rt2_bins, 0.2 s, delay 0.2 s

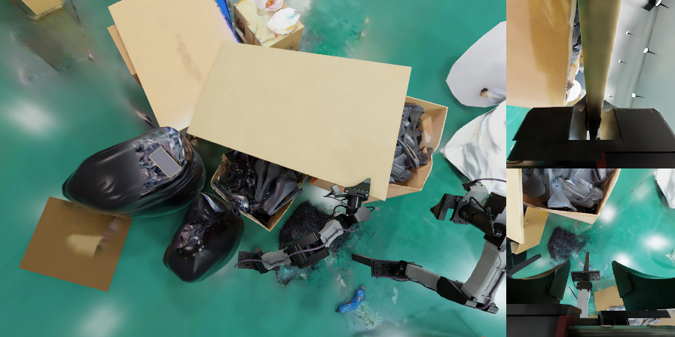R 272 -376 775, 48 -2 -87, -3 -100 0, 87. L 392 -128 669, 97 -23 -6, 12 26 96, 10. Camera 172 360 1719, 23 2 -97, 6 -100 -1

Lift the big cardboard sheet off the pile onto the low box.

0 128 128 128 128 128 128 0 128 128 128 127 129 127 255
